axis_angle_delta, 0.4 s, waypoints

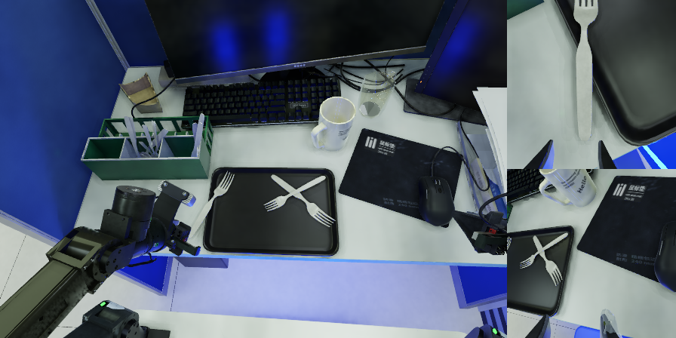R 209 -278 204, 65 47 -59, 17 -86 -49, 30. L 217 231 76, 47 -21 -86, -42 -91 0, 28. Camera -2 3 723, 49 11 -87, 7 -99 -9

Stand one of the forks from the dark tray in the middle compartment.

right position: 0.0 0.0 0.0; gripper: 3.0
left position: 1.0 -0.8 -5.8; rotation: 0.41 0.91 -0.04 0.9
